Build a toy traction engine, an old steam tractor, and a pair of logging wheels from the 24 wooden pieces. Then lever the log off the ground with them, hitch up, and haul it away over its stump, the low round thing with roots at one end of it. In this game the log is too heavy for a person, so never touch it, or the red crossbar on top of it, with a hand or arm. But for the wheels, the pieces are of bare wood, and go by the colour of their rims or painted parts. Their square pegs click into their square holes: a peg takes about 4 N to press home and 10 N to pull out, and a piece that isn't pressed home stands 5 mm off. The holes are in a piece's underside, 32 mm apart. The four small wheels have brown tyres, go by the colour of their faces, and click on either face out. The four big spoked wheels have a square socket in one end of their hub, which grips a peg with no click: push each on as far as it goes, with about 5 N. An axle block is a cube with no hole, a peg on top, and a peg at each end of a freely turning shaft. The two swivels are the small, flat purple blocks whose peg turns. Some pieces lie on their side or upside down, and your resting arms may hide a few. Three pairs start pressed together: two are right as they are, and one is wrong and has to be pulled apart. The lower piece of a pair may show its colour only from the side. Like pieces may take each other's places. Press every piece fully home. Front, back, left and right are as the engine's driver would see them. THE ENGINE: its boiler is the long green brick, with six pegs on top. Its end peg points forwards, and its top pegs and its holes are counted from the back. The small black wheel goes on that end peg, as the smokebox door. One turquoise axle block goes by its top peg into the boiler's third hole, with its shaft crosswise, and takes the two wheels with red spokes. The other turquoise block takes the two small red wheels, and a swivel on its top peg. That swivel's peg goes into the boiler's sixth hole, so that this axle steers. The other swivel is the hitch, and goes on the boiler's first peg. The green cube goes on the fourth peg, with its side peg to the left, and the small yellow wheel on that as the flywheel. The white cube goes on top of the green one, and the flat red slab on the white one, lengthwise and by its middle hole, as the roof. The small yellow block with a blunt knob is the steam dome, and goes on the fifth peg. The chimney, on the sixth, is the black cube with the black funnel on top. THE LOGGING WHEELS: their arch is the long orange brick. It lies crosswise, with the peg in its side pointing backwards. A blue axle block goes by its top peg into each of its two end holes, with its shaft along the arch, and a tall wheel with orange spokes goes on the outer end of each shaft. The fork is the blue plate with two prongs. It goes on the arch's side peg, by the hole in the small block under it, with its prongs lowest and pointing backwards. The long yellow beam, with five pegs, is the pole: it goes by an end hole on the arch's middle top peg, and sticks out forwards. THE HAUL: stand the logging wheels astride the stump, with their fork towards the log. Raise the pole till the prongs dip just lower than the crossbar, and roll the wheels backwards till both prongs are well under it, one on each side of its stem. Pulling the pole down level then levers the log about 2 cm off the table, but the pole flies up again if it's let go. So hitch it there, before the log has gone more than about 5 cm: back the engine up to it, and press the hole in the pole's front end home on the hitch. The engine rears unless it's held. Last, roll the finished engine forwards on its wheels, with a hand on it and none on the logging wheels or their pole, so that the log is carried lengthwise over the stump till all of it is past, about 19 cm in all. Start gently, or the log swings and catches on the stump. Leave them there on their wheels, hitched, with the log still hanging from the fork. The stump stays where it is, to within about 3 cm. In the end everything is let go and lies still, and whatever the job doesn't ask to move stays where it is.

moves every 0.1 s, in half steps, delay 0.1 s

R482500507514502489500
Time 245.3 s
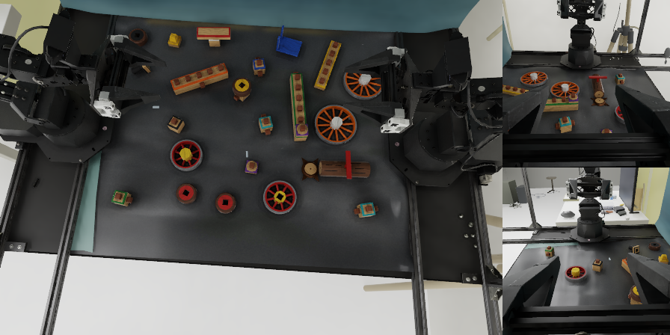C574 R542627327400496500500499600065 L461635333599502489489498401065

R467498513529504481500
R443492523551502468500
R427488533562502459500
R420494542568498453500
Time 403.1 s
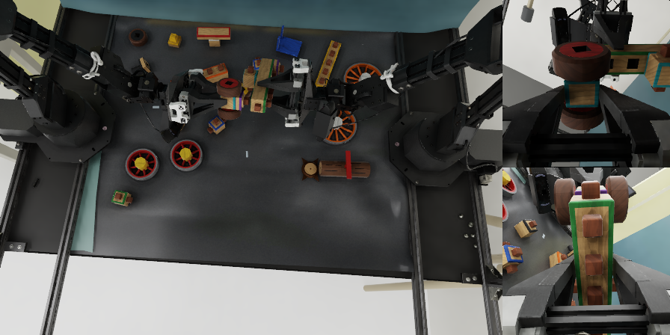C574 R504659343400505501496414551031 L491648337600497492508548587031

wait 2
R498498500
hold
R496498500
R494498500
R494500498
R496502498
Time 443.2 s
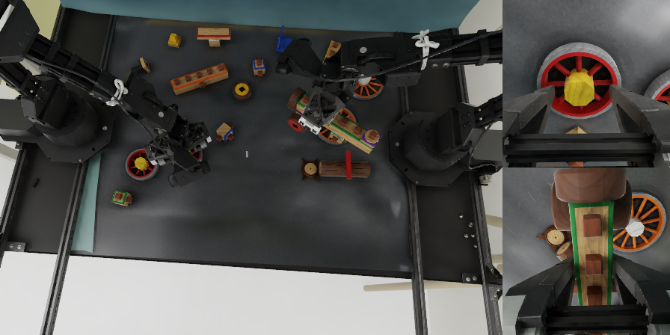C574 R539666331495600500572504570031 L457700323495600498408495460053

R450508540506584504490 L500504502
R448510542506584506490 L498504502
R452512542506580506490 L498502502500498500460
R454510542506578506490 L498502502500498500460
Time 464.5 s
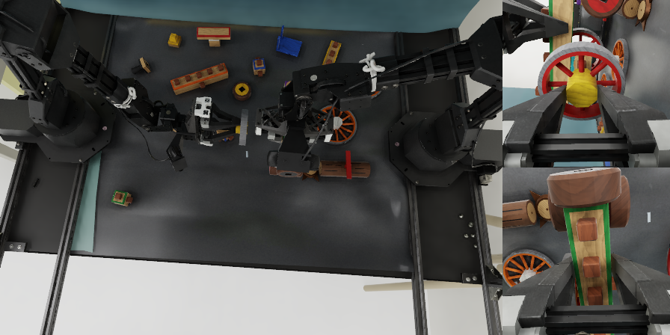C574 R525669317508599491401509513031 L502674333599508494491599493027

L570496507500500492490
L546486504
L524484501
L510484498
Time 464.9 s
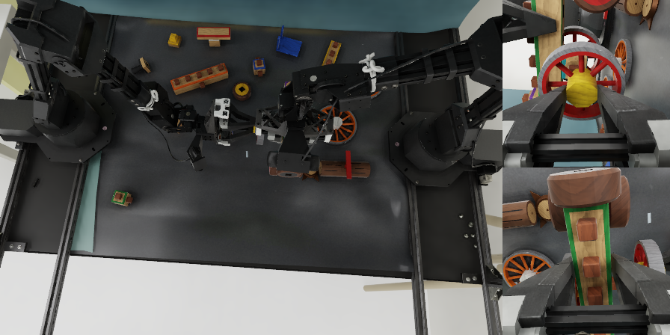C574 R525669317508599491401509512031 L509675334600507494493599493027

L508486500
L508484500
L506484500
L504488500
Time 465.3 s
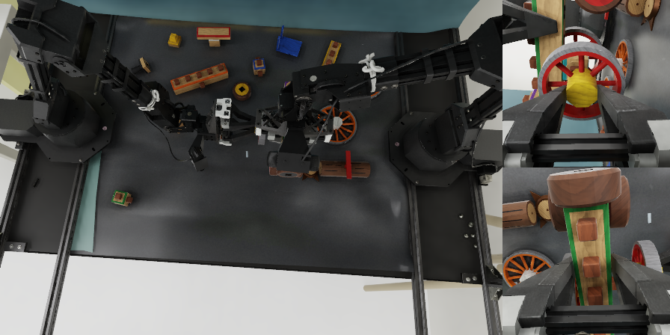C574 R525669317508599491401509512031 L510675333600506494493600493027

L504490500
L502492500
L502492500
L500494500
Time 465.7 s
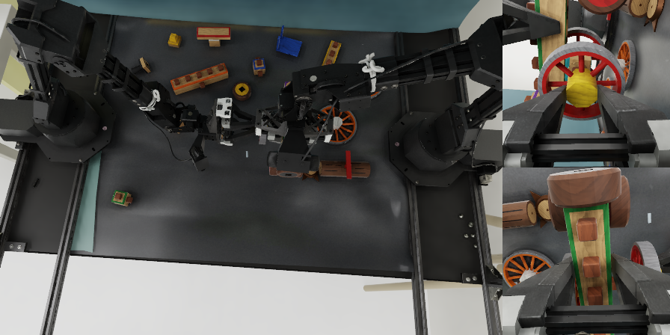C574 R525669317508599491401509512031 L510674333600505493494600492027

L500494500
L500494500
L500494498
hold
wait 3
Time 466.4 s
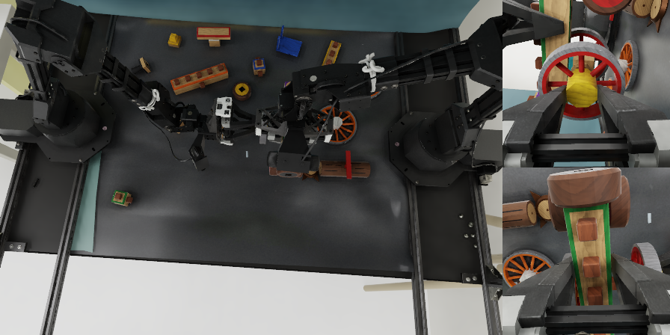C574 R525669317508599491401509512031 L511673333600504493495600492027

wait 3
L504500504508498500490
L508500506512498499490
L514500505510498498490
L518502503506498500490
L518508503
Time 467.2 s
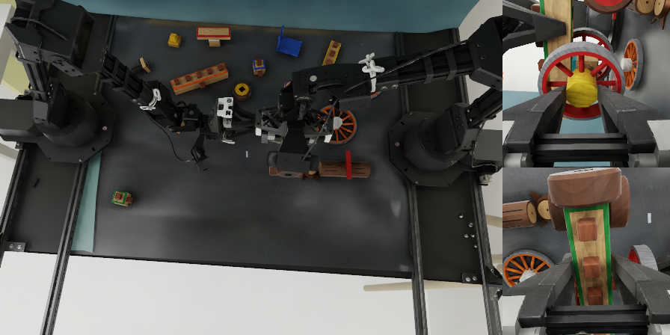C574 R525669317508599491401509512031 L512671334600503494497600497027

L518512503
L512514503
L506514504
L502514504
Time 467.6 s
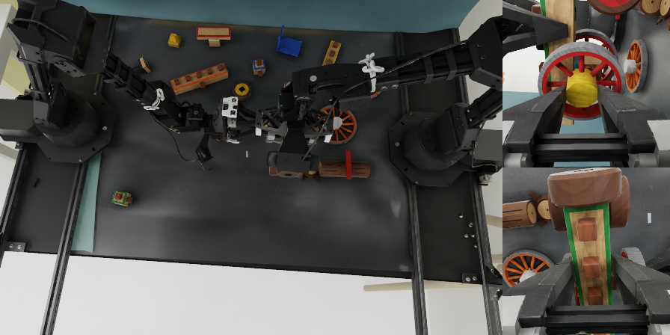C574 R525669317508599491401509512031 L514671334600503494497600497027

L502512504
L502514504
L502514504
L500510504
L500504502
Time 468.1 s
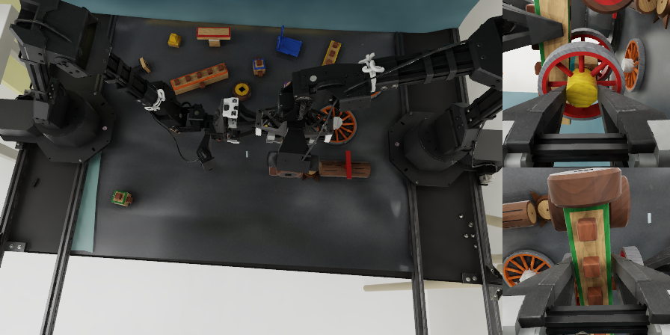C574 R525669317508599491401509512031 L514672334600504495496600498027

L500504500
hold
hold
hold
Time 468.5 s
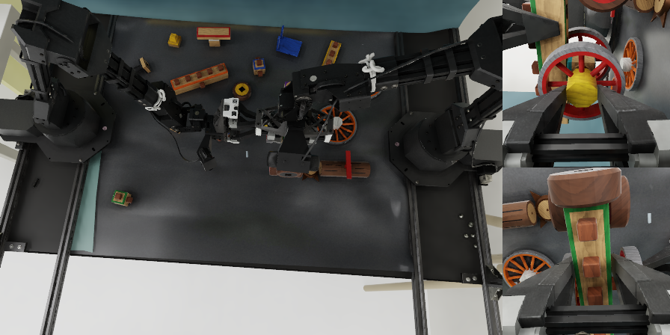C574 R525670317508599491401509512031 L515673334600504495496600498027

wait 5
L502500502
L504502502
L504500500
L504502500
L504500498
L504502500
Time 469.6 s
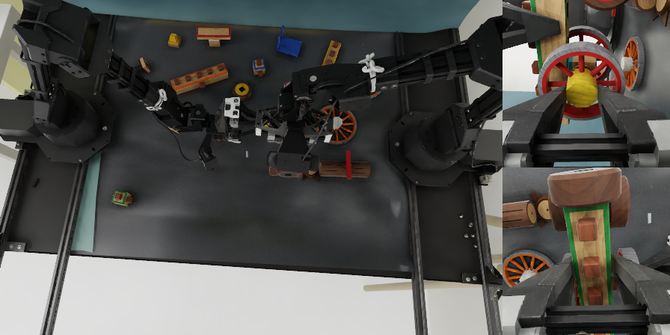C574 R525670317508599491401509512031 L515673334600504495496600498027

L504500498
L506500500
L506502498
L508500500
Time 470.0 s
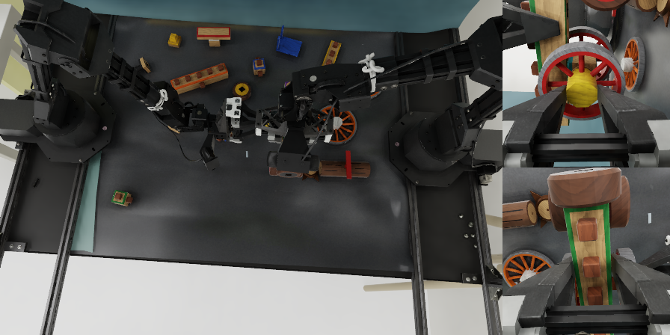C574 R525670317508599491401509512031 L516673334600504495496600498027

L508500498
L506500498
L504500496
hold
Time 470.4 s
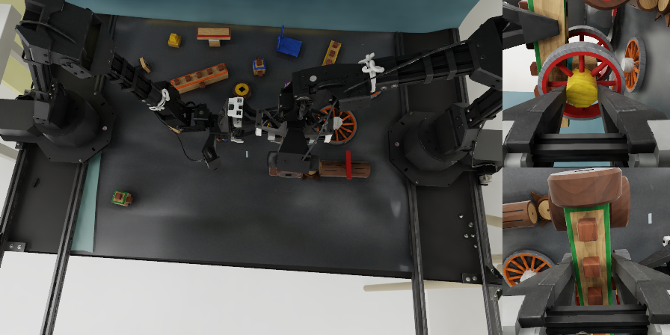C574 R525670317508599491401509512031 L517673335600504495496600498027

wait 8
L504500498
L510500500
L514500499
L516498497
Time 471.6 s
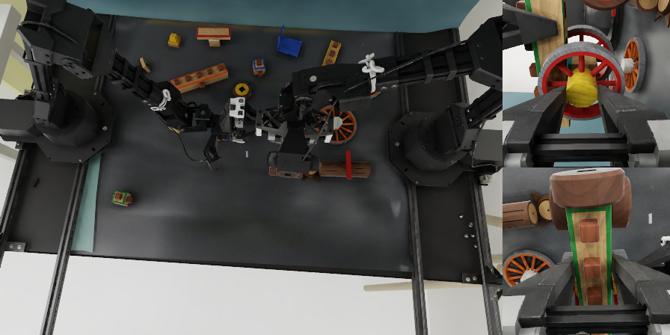C574 R525670317508599491401510512031 L519673334600505495495600498027

L514498497498502500490
L514498497
R496500502 L516496499
R494498502 L518494501
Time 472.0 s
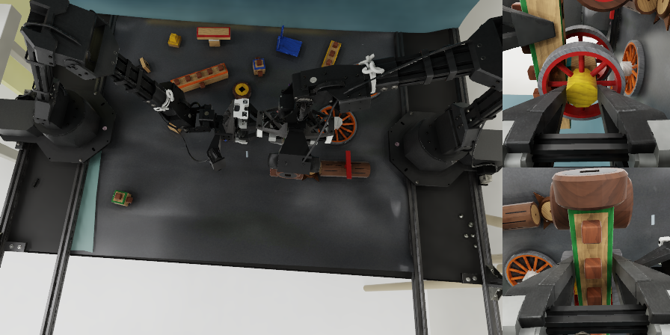C574 R526670316510599490401511512031 L520674334600506494494600498027

R492498504 L514492501
R490496504 L512490501
R488496505 L508490502
R488496505 L508490502
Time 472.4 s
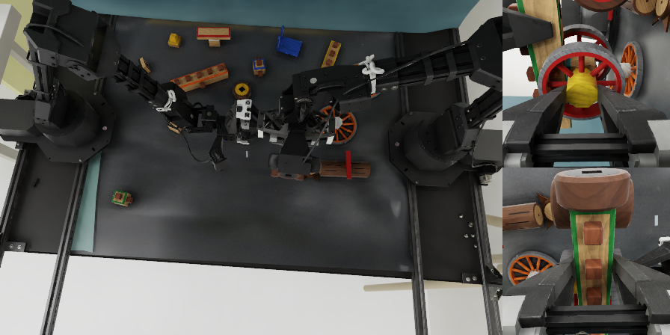C574 R526670316511599490402512513031 L521674334600506494494600498027

R488496505 L500488502
R488496505 L490490502
R488496505 L484488505
R490496504 L478490505
R492498504 L484488503
R496496504 L488490505
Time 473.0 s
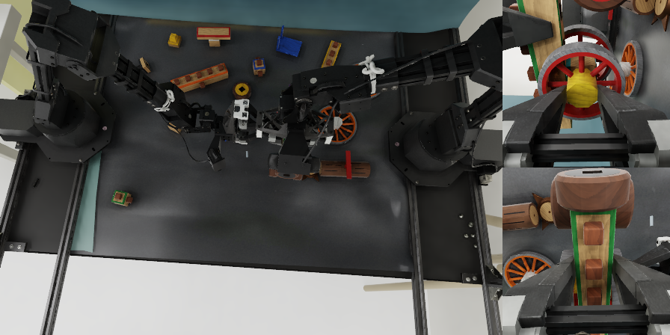C574 R525670316508599491401509512031 L520674334600505494495600498027

R500498504 L492492502
L492492504
L492492504
L492492502
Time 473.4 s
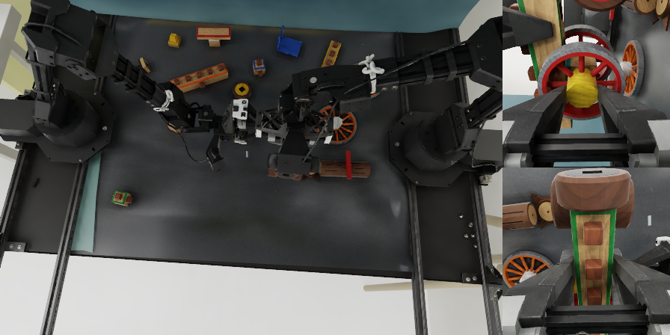C574 R525669316508599491401509512031 L519674334600505494495600498027

L494496502
L496496502
R504502500
hold
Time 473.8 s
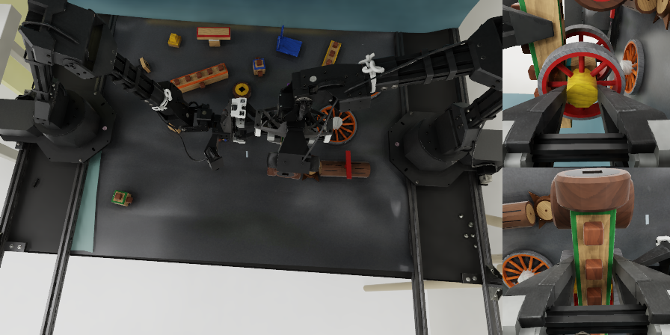C574 R524669317507599491401508511031 L518674334600505495495600497027

L500496498
hold
hold
L500496498
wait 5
L506502500498502500490
L514506499
L518506497496504500490
L522502497496504500490
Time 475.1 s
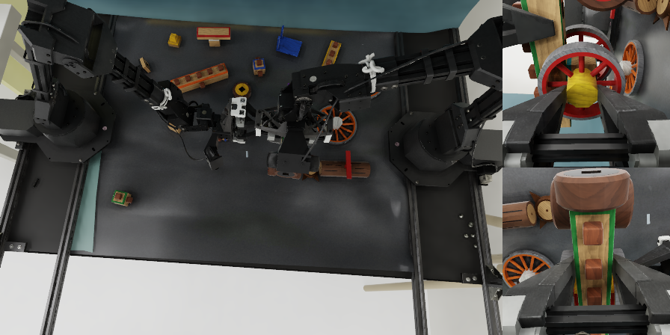C574 R525669317508599491401509512031 L519674334600505494494600496027

L524502497496504500490
L526502497496504498490
R494498500 L526500497496504498490
R494498500 L526498497496504498490
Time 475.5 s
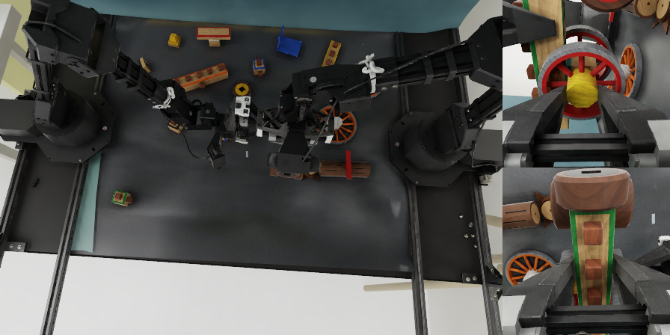C574 R526670316510599490401511513031 L521674334599506491493600493027

R492496500 L522492499
R490496500 L516490499500502496490
R488494501502498506490 L514486497
R488494503502498506490 L514488497
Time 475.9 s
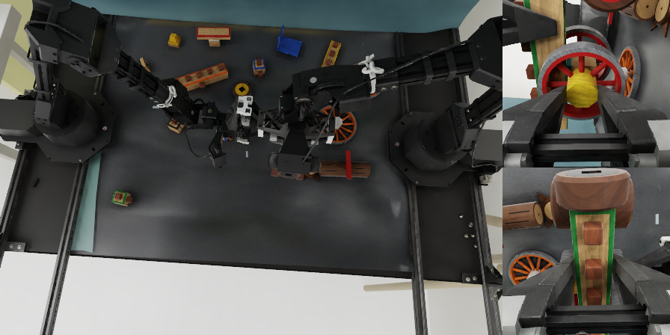C574 R527670316511599490402512513031 L522675334599507490492599492027

R488496501500498506490 L504488498
R488494501500498506490 L494488500
R488496501500498506490 L486490503
R490494500 L480488501
R494494500 L486490501
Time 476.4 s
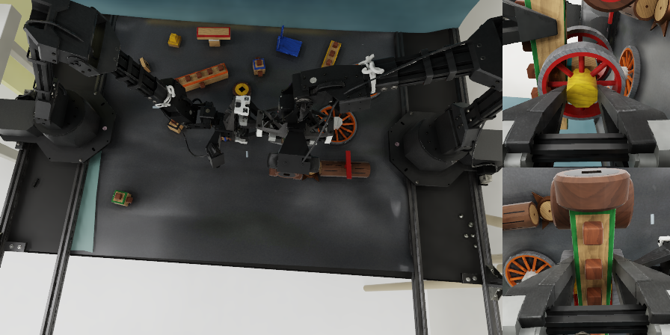C574 R525670317508599491401509512031 L519674334599506490493599492027

R500496500 L494490500
L500494500
L500496500
R504502500 L500496502
L500496500
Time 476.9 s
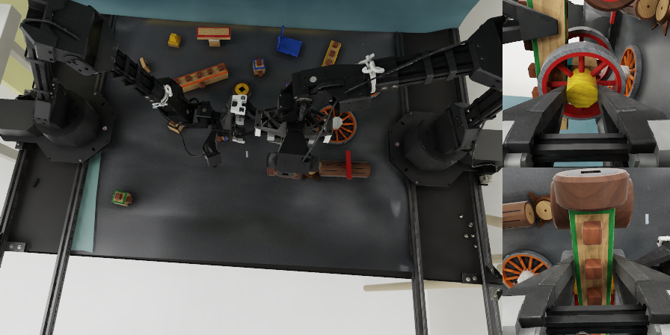C574 R524670317507599491401508512031 L519674334599505490494600492027

L502496498
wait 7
L500496502
hold
L488498503
L474498503
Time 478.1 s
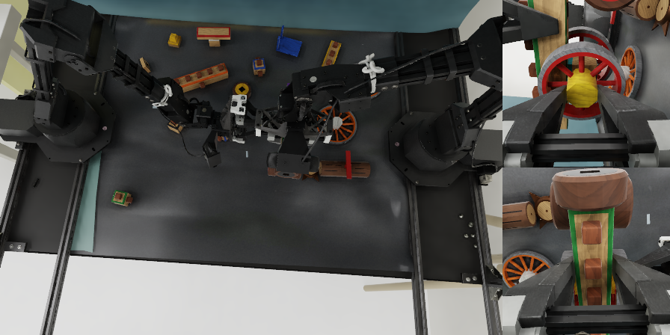C574 R524669317508599491401509512031 L518674334599505490494600492027

L478498501
L488500501
L482506503482500505490
R498500496 L468508503466502509490
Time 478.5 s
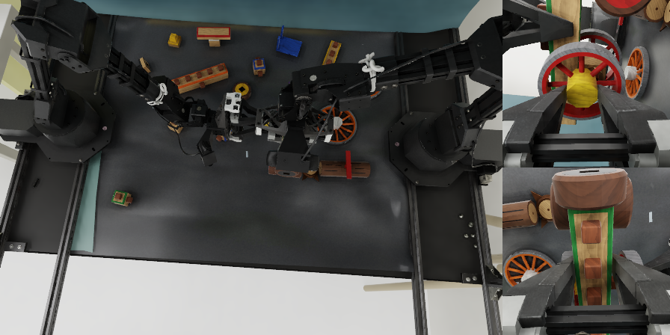C574 R525669317508599491401510513031 L515671334599502489497599489027

R498500496 L450504506444502512490
L440500507431502513490
L444504510423502515490
L450510510421502516490
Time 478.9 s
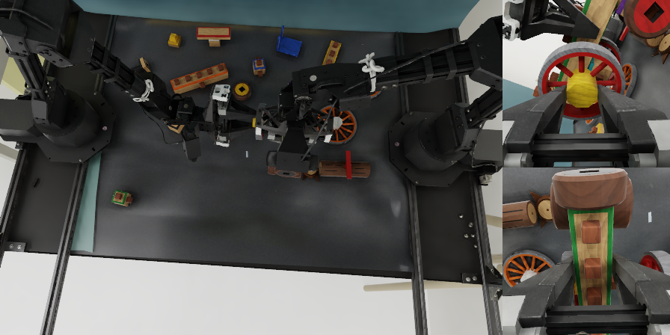C574 R525670317508599491401509513031 L507669333599501485492586450027

L464518512421502518490
L476526511421500518490
L493534512421500518490
L504538510419500518490
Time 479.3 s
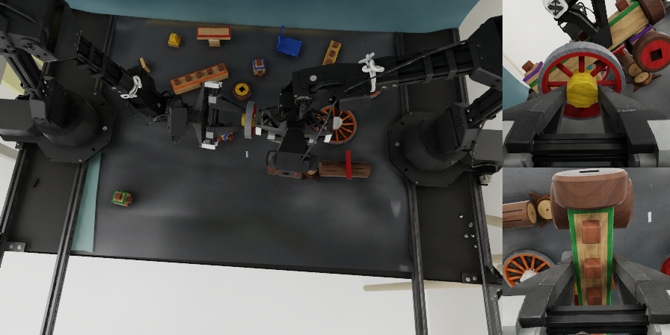C574 R525670317508599491401509513031 L503669332598499482485549414027

L516548509423502519490
L528556509427502519490
L528554509445500516490
L525548511459498514490
